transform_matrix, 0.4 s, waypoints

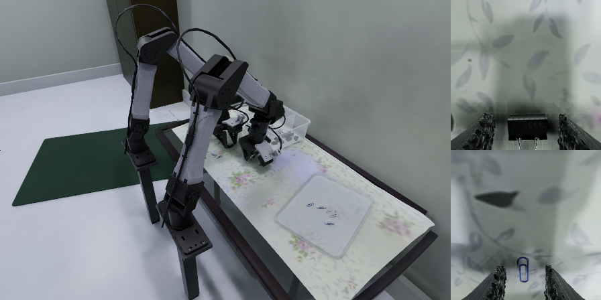R 341 -46 14, -3 24 -97, -99 -11 1, 28. L 324 62 14, 6 -43 -90, -99 -16 0, 45. Camera -153 -679 631, 42 69 -59, 85 -52 0
right matrix: 0.103 -0.994 -0.035 0.341 -0.966 -0.108 0.237 -0.046 -0.239 0.009 -0.971 0.014; gripper: 0.028
left matrix: 0.142 -0.988 0.065 0.324 -0.888 -0.156 -0.433 0.062 0.438 0.004 -0.899 0.014; gripper: 0.045

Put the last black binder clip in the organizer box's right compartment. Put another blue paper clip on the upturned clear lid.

right matrix: 0.099 -0.994 -0.039 0.340 -0.966 -0.105 0.236 -0.045 -0.239 0.014 -0.971 0.014; gripper: 0.000
left matrix: 0.146 -0.988 0.059 0.322 -0.892 -0.157 -0.424 0.063 0.428 0.009 -0.904 0.016; gripper: 0.000
